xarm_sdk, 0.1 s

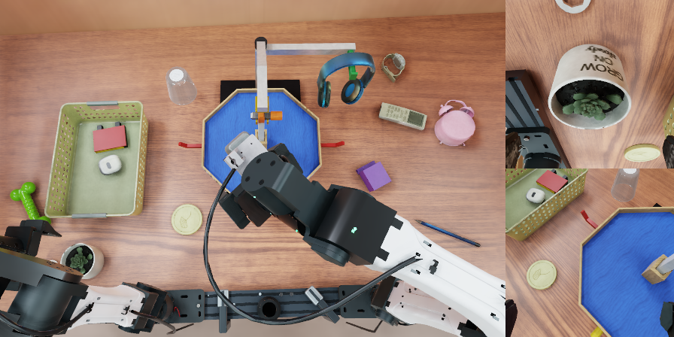R 218 49 299, 52 49 -69, 68 -73 0, 93. L 107 467 115, -2 -32 -95, 100 -9 1, 89. Camera 33 31 895, 32 0 -95, -2 -100 -1
right.set_servo_cartesian([218.0, 48.7, 298.8, -179.9, -46.0, 43.1])
right.set_gripper_position(847)
left.set_servo_cartesian([106.8, 467.1, 114.6, 179.5, 18.4, 84.8])
left.set_gripper_position(809)

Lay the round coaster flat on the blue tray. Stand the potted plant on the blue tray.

right.set_servo_cartesian([208.5, 71.0, 291.8, -178.3, -44.3, 40.8])
right.set_gripper_position(850)
left.set_servo_cartesian([106.1, 460.7, 105.6, 180.4, 19.9, 85.1])
left.set_gripper_position(817)
